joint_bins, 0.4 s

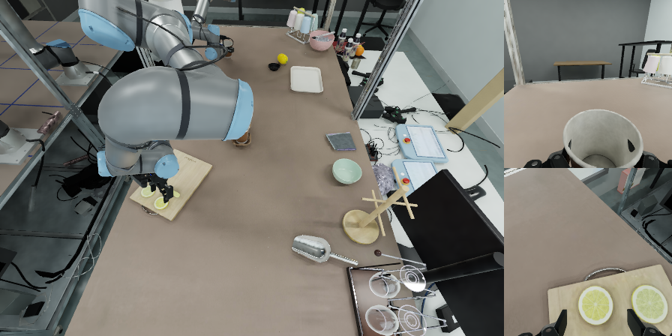R joints -37 -146 123 -40 85 246, -7 -656 69, -21 -31 -93, -82 58 -1, 84. L joints 7 -86 -120 -37 -81 -183, 132 612 89, 21 93 -31, 97 -23 0, 77. Camera 413 -1070 914, -3 57 -82, 100 6 1

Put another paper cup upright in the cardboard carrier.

128 128 128 128 128 128 244 129 132 115 138 127 127 226
